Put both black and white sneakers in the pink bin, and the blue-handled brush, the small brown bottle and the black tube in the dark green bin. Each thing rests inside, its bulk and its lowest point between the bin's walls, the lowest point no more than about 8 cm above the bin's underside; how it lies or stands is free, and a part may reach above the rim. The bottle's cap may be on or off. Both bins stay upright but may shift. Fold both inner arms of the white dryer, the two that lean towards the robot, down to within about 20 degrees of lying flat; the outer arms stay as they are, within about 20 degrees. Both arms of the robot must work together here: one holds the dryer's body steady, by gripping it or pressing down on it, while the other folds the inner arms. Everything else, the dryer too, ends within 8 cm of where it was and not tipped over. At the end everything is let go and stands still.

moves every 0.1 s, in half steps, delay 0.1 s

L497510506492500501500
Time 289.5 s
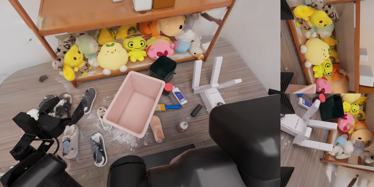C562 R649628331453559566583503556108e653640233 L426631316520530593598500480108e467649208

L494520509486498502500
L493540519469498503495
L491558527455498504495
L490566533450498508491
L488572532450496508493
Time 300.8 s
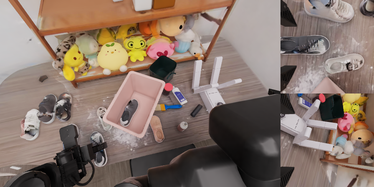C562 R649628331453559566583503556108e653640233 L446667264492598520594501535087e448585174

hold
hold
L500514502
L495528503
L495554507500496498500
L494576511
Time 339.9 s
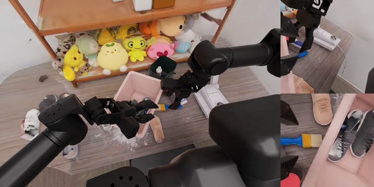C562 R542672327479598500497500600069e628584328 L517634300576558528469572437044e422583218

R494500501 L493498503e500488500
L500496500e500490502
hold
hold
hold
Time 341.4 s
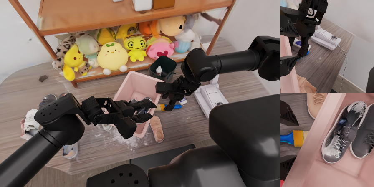C562 R538684328479598500497499600068e623591328 L516634300576558529468572438044e422581217

R491548494
R497532493
R498514498500500500460
R501506496500500500460
R500502498500500500460
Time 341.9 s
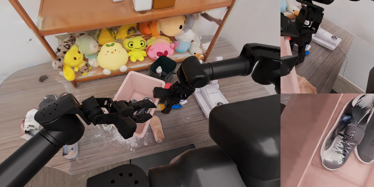C562 R537693328479598499497500600051e621596327 L516634300576558529468572438044e422581217

R500502498500500500460
R500502498500500500470
R500502498500500500482
hold
hold
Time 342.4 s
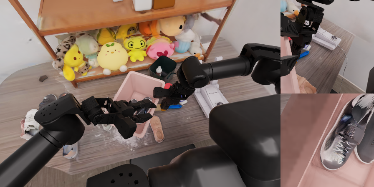C562 R536693328479598500497500600000e621596327 L516634300576558529468572438044e422581217

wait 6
R500500500498500500540
R500500500498500500540
R500502498498500500540
R500500498500500500531
R500498500500500500519
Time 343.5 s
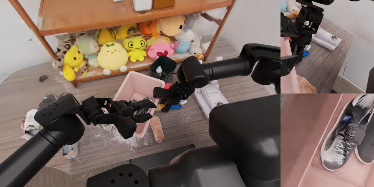C562 R537694328479598499497500600040e621596327 L516634300576558529468572438044e422581217

R498498500500500500511
hold
hold
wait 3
R520500503502498490500
R538500503501498482500
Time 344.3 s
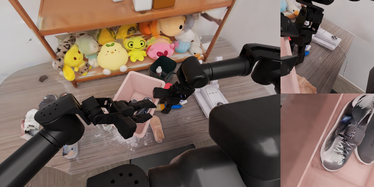C562 R537694327481598499497500600055e620596327 L516634300576558529468572438044e422581217

R538498505501498482500
R532498505503496484500
R517500505502498490460
R504500501500500498460
R502500502500500500460
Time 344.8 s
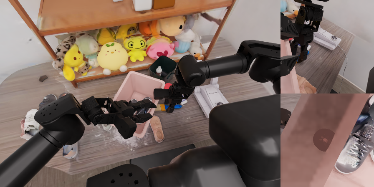C562 R544693328493600500495500600042e617593328 L516634300576558529468572438044e422581217

R502502500500500500463
R500502500500500500463
R500500500500500500463
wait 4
R508488491
R513474482
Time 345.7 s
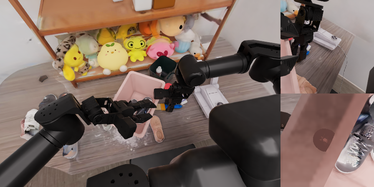C562 R545693328493600499495500600037e618593328 L516634300576558529468572438044e422581217

R529442475501500504490
R541416473503500509490
R543416497503506527490e628458473
R539424521505512543490e672478443
R544430538506514550490
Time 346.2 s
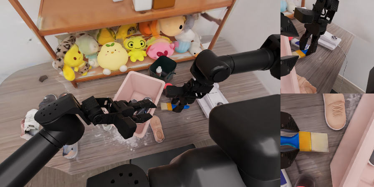C562 R552678324479598501498499600037e636587324 L516634300576558529468572438044e422581217

R538434537506514550490
R528432548504514547490
R517428554502512545490
R494424572501510539490
R476422581498508534490
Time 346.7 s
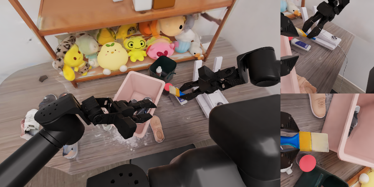C562 R557659336441580508509498600037e670586301 L516634300576558529468572438044e422581217

R458420592500506533490
R453426593500506533490
R442434589498506532490e472528532
R438442591499506530490e461536540
R428454587500504526490
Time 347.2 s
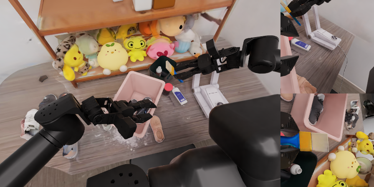C562 R545640358420559511515501599037e668587303 L516634300576558529468572438044e422581217

R426464585501504520490
R435472570501502516490
R443480557502502513490
R463490540501502508490
R476492524e476522512
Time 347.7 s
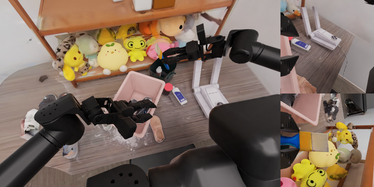C562 R530633376412546513517503599037e656593314 L516634300576558529468572438044e422581217

R492496513e489518504
R495498503
hold
hold
hold
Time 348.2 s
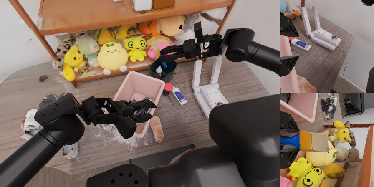C562 R527632378412545514517503599037e653596315 L516634300576558529468572438044e422581217

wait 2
R506510501504506503490
R512520502506512503490
R507570497502508500490
R492608497
R489622496
R488610498
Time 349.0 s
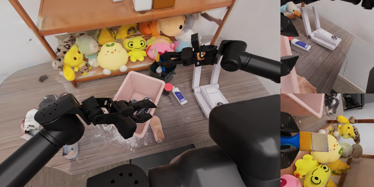C562 R528646379412543520522500598037e653602313 L516634300576558529468572439044e422581217

R492584501e477554492
R494570497e479548490
R494544499
R496532499
R498516500500500500514
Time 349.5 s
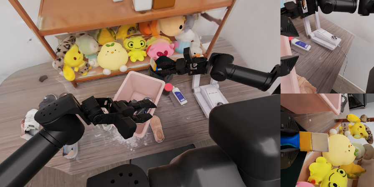C562 R526664379412544519522501598037e648612312 L516634300576558529468572439044e422581217

R498508498500500500508
R498502498500500500506
hold
hold
hold
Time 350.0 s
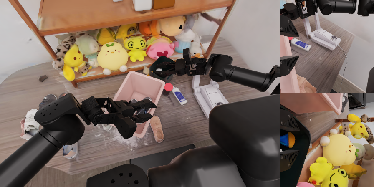C562 R525664379412543520522501598044e647613312 L516634300576558529468572439044e422581217

hold
hold
hold
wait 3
R504480501
R506458499
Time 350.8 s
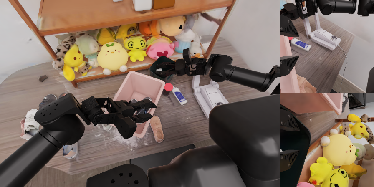C562 R525665379412544519522501598044e647612312 L516634300576558529468572439044e422581217

R512444502494500487500
R514442502488500474500
R511450506486500463500
R511468506484500455500
R510478504482498452500
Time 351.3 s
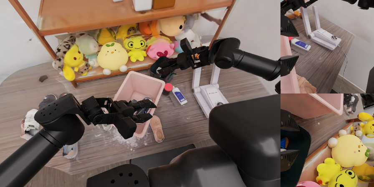C562 R530659377425565512523508597044e645601318 L516634300576558529468572439044e422581217

R513480506482500452500e400442552
R515482505480502452500e389440544
R514482500480502452500
R520484503485500459495
R522488504488500463495
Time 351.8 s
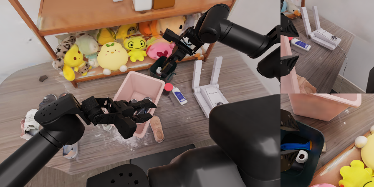C562 R535658375461592496528516594044e621586329 L516634300576558529468572439044e422581217

R524492504494502475500
R516492503498502486500
R510494504499502494500
R501496504e494484499
R497494504
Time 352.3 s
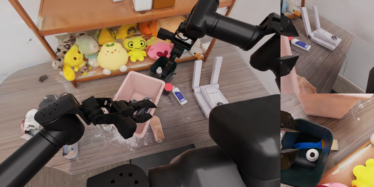C562 R540657374477597491532516593040e609578329 L516634300576558529468572439044e422581217

R501494506
R497494506
R497496504
R498496502
hold
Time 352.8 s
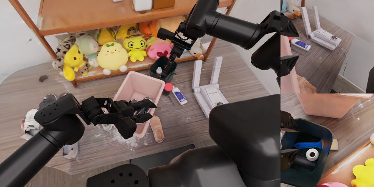C562 R540657375477597491532516593040e609577329 L516634300576558529468572439044e422581217

hold
hold
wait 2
R500518500499500492500
R500536500501500484500
R498572498503498468500
